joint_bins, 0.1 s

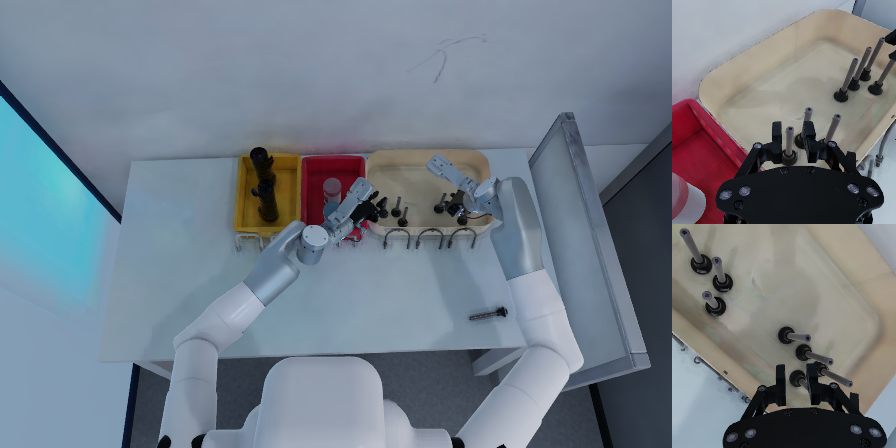R joints 63 42 -50 -70 1 51 57, 616 -305 146, 47 16 -87, 71 -65 27, 19. L joints -51 10 59 -71 -46 25 4, 618 -114 145, 68 -64 -36, -68 -73 0, 19. Camera 10 -15 1262, 43 1 -90, 1 -100 0

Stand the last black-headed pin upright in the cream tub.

132 130 117 122 121 130 134 72 128 128 128 128 128 128 128 71
